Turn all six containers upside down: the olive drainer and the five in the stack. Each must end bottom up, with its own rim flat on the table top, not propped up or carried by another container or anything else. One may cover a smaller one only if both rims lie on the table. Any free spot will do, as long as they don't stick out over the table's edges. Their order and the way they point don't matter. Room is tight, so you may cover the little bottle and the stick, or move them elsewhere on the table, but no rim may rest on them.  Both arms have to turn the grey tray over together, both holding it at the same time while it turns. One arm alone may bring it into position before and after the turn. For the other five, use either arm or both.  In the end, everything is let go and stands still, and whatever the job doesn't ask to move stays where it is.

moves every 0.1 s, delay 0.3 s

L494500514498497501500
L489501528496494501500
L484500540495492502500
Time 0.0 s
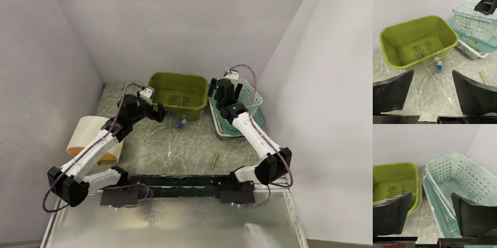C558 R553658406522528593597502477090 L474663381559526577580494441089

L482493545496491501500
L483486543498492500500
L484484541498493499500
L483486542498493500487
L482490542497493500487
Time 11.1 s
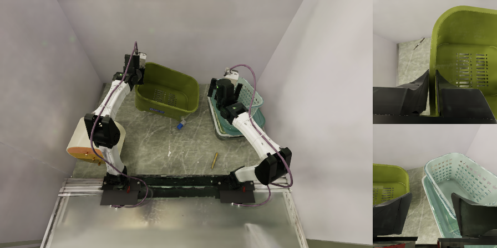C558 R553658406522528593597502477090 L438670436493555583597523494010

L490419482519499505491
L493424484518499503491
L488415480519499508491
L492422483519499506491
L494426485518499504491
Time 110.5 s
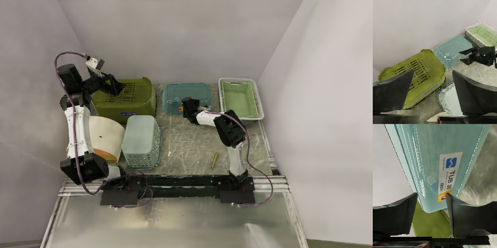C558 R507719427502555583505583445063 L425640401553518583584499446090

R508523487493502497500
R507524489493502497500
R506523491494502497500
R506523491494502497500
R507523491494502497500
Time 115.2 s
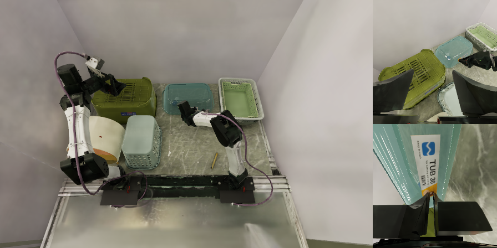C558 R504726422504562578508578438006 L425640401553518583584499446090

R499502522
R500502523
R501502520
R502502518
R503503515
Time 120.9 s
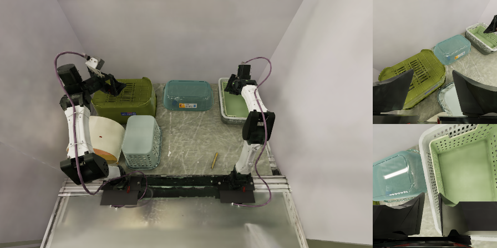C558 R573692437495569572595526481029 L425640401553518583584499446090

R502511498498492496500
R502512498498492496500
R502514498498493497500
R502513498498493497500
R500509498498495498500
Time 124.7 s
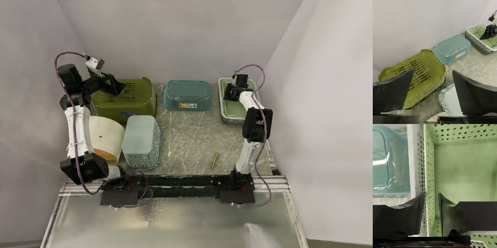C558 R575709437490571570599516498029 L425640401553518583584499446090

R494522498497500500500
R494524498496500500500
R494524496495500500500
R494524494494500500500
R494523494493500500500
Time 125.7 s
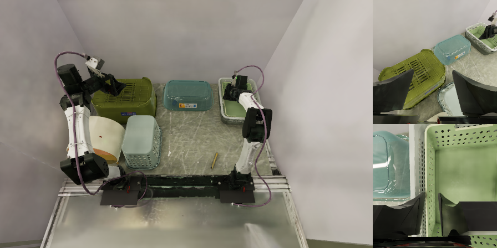C558 R575710439490567573599516499029 L425640401553518583584499446090

R494523493493500500500
R494523493493500500500
R494523493493500500500
R494523493493501500500
R495522493493500500500
R495522493493500500500
R495522492493500500500
R495525491493500495494
R495528489493501490494
R496529488492501487495
R499525485491502482489
R502520481490502479490
R505519481490502482493
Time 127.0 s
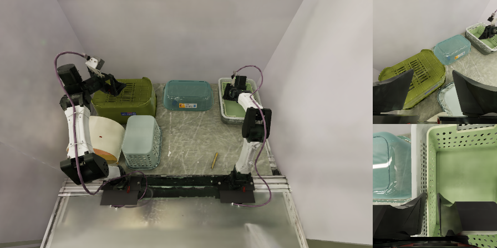C558 R573710440491566575599514499024 L425640401553518583584499446090

R510520481490503486500
R512520481489503491500
R511520481489503493500
R509521481489503494500
R509520481489503495500
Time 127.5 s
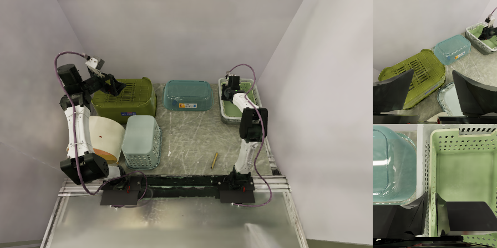C558 R571710441500566575600500500014 L425640401553518583584499446090

R509520481489503495500
R508521481489503495500
R508521481489503495500
R508521481489503495500
R509520481489503495500
R509520481489503495500
R508520481489502495500
R508520481489502495500
R508520481489502495500
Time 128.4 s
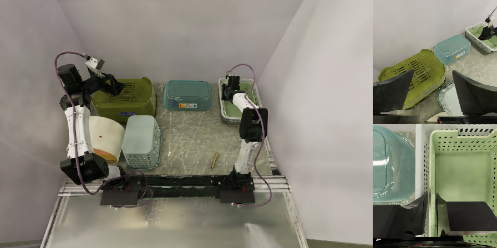C558 R571710441501566575600498500014 L425640401553518583584499446090

R508520481489502495500
R508520481489502496500
R508520481489502496500
R508520481489502496500
R508520481489502496500
R508520481489502496500
R505507488486502503504
R501495494483502509500
R500496495484501516507
R497497497490500523505
R496499496496501520500
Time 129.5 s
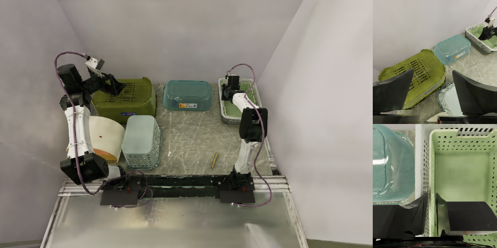C558 R571711440502569573600497500016 L425640401553518583584499446090

R493499502501501515500
R492498505503500509500
R493501506503500507500
R494499509505500506500
R494502509504500506500
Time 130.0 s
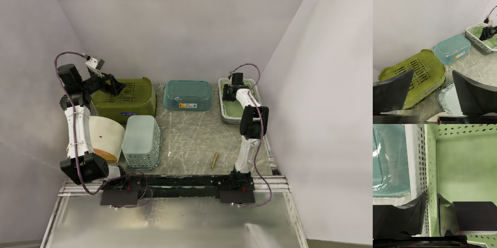C558 R572714437493578562599511498022 L425640401553518583584499446090

R495503508504500506500
R496506506503501506500
R496509505502501505500
R497512504501501505500
R497512504500501505500
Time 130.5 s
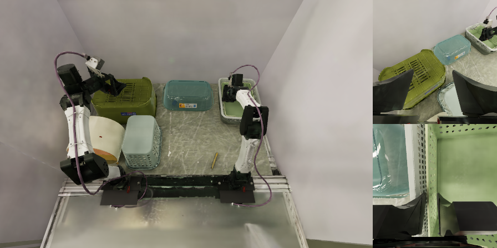C558 R572715438491577563599512498022 L425640401553518583584499446090

R497512502499501505500
R497512501499501505500
R497512501499501505500
R497512501499501505500
R498512500498501504500
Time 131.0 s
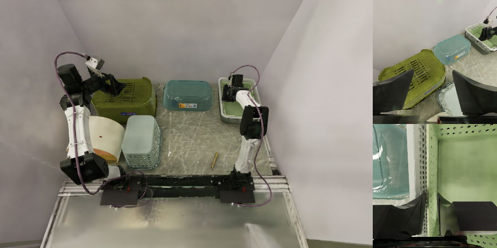C558 R572715439491575566599513499022 L425640401553518583584499446090

R498512500498501504500
R498512500498501504500
R498512499498501504500
R497509499498501499490
R496506498499501494490
R498505498499502488489
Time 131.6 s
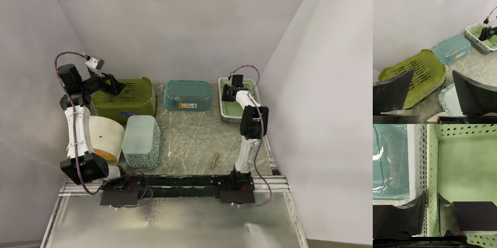C558 R572715439490574566599513499022 L425640401553518583584499446090

R504504497499503481495
R505504497499503484489
R506503498499502489492
R506504498498503494493
R505504497498503496494
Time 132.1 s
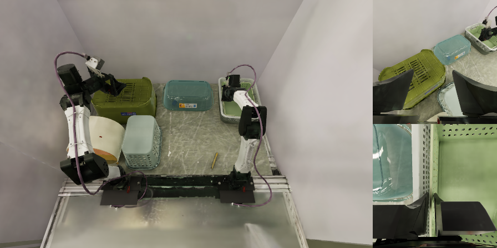C558 R570715439495574567600507499009 L425640401553518583584499446090

R505504497498502496494
R506488499498502494494
R506473501498503492494
R505453498498503492494
R503436497500502494495
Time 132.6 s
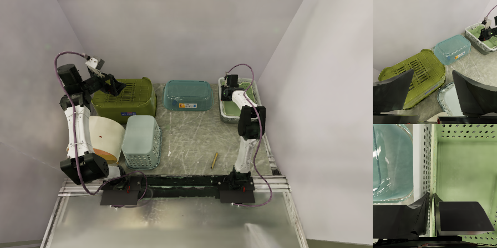C558 R570715439500574567600500500007 L425640401553518583584499446090

R499421494502501496495
R497408493505500497495
R496424495507500498495
R494423491508500503495
R493422486508500507495
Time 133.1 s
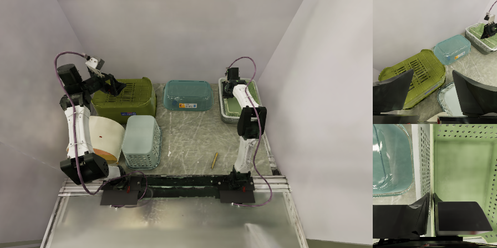C558 R572703436507579561600493498006 L425640401553518583584499446090

R494427489509500507495
R485417486513500514495
R478421476513500520495
R480432477511500518495
R473421471515501521495
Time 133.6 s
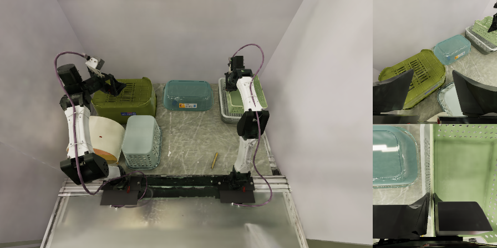C558 R571685433506579561600494498006 L425640401553518583584499446090

R479428481516501517495
R472424474516501521495
R468432471514500522495
R463439467512500523495
R460443465511499524495
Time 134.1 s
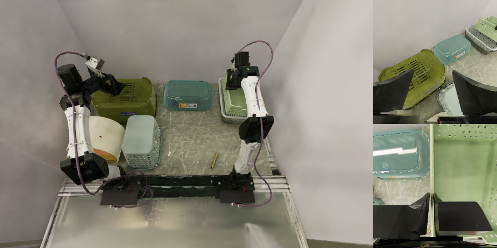C558 R566674425495579562600509497006 L425640401553518583584499446090

R467452476511498519495
R465455477511498521495
R462458477511498523495
R461460478511498523495
R455455478513498527495
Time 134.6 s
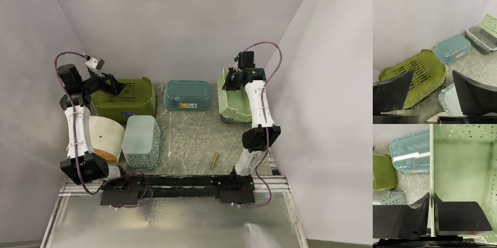C558 R556662413481573566595529495006 L425640401553518583584499446090

R453452479515498529495
R459455485515498526495
R457458484515497528495
R454459485515497531495
R461462489514497527495
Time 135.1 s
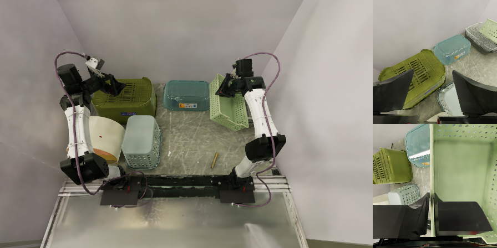C558 R546662402467570564587548493006 L425640401553518583584499446090

R458460486513497529495
R452466482510495534495
R458471484508494529495
R459469483509494530495
R461461485511496532495
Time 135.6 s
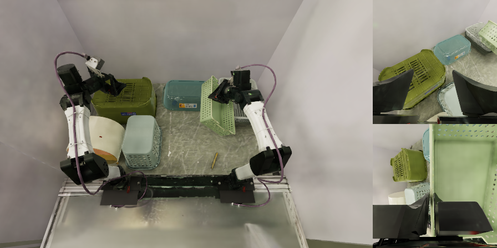C558 R536662396454557568575566494006 L425640401553518583584499446090

R458466480512496536495
R454470473509493539495
R457466476511493540495
R460459479513494541495
R465456482514494541495
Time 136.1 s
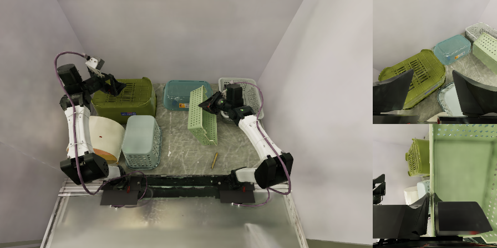C558 R525669389442548566557582491006 L425640401553518583584499446090

R470453485514494539495
R477450489514495535495
R482453490513495531495
R486456492513495527495
R488459494512495523495
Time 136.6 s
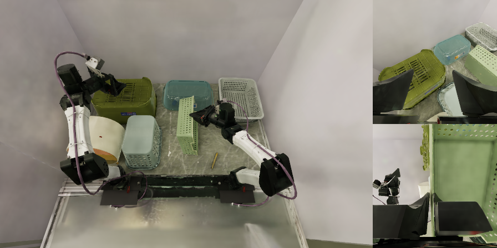C558 R513679380428527564525596488006 L425640401553518583584499446090

R490460494512495520495
R491463492511494518495
R491466491510494517495
R492468491510494517495
R491470491509494516495
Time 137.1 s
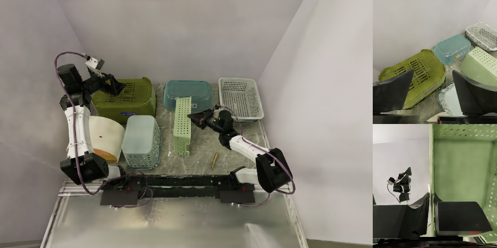C558 R510680379425512565507599490006 L425640401553518583584499446090

R492469491509494514495
R493468491508494512495
R494468492507495510495
R494468492507495509495
R494468492508495508496
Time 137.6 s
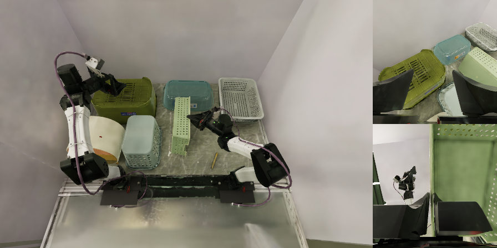C558 R509681379424504565499600492006 L425640401553518583584499446090

R494468492508495508495
R494468492508495508495
R494469492508495508495
R494469492508495508495
R494468492508495508495
R494468492508495508495
R494468492508495508495
R494468492508495508495
R494469492508495508495
R495469493508495508495
R497471495508497507495
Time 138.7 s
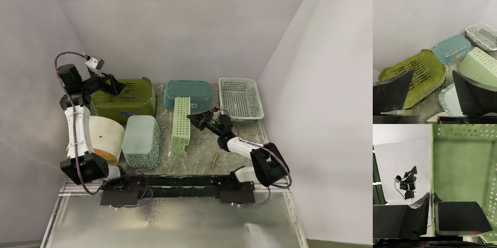C558 R509680379424503565497600492006 L425640401553518583584499446090

R499473497508498506495
R499475498508498505496
R499475498508498505495
R499475498508499505495
R499476499508499505495
